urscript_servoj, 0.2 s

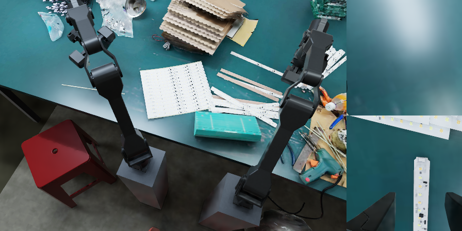R joints -7 137 126 -59 2 95, 544 -263 86, 33 -9 -94, -92 20 -34, 31. L joints 45 119 104 -63 0 -25, 321 503 112, 15 14 -98, 93 -36 9, 86. Camera -201 -2 888, 43 15 -89, 33 -94 0
servoj([-0.1182, 2.3948, 2.2021, -1.0278, 0.0433, 1.6566]) # right
rq_move(163) # right
servoj([0.7782, 2.0747, 1.8128, -1.1016, 0.0017, -0.4353]) # left
rq_move(0) # left

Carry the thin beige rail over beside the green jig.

servoj([0.9763, 2.2818, 1.9596, -1.1899, 0.0117, -0.5369]) # left
